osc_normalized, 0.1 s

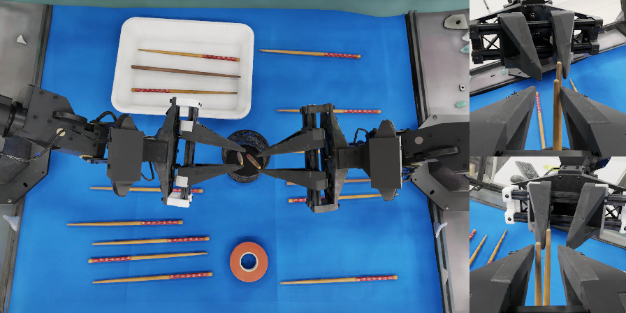R -45 -48 224, -10 99 -3, 95 11 31, 17. L -38 -7 220, -8 -100 -3, -95 9 -30, 18. Camera -133 2 665, 21 -1 -98, 2 -100 2

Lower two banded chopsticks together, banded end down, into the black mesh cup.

[0.004, -0.002, 0.000, 0.000, 0.000, 0.000, 0.41, -0.004, -0.001, -0.002, 0.000, 0.000, 0.000, 0.40]
